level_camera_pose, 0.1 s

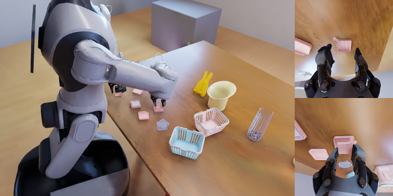R 70 883 967, 0 100 0, 99 0 13, 38. L -199 888 1108, 0 100 0, -97 0 -23, 59. Camera 918, 0 65 76, 100 0 0
R518721492500600500599500513038 L450722527500600500403500477059

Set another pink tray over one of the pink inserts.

R517722492500600500599500512027 L450724527500600500403500477058
